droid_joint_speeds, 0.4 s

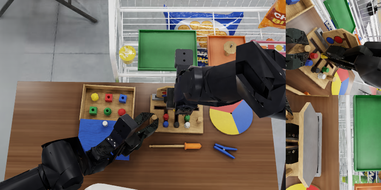R joints -115 -8 158 -99 179 6 -23, 436 -123 47, 12 -1 -99, -4 -100 0, 13. L joints -24 41 -67 -113 46 25 19, 398 -50 50, 56 -62 -55, -74 -67 1, 16. Camera 148 -12 1070, 31 0 -95, -2 -100 0

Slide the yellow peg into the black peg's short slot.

[0.00, -0.01, 0.01, 0.02, -0.03, 0.00, -0.01, 1.00, 0.00, 0.00, 0.00, 0.00, 0.00, 0.00, 0.00, 1.00]
